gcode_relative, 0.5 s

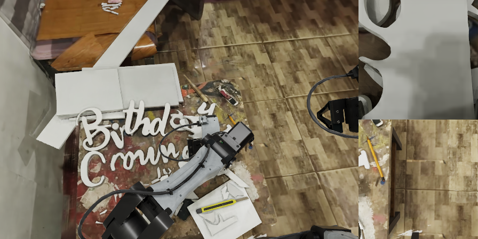R 277 -352 312, 48 1 -88, 0 -100 -1, 98. L 348 -71 41, 52 7 -85, 1 -100 -8, 80. Camera 91 54 800, 43 -7 -90, -17 -99 0

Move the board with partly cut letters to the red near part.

T2 G91 G1 X3.5 Y-6.0 Z37.0 A-2.8 B-1.8 C0.0 S75.4
